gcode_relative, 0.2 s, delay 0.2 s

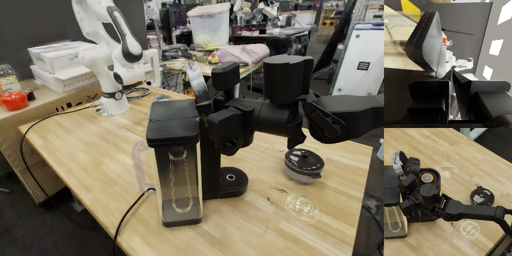R 579 314 344, 97 22 -12, 10 7 99, 0. Camera 255 582 536, 69 -51 -50, -62 -79 -5

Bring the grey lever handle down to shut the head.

G91 G1 X4.8 Y1.3 Z-0.7 A-0.5 B0.0 C0.0 S0.0
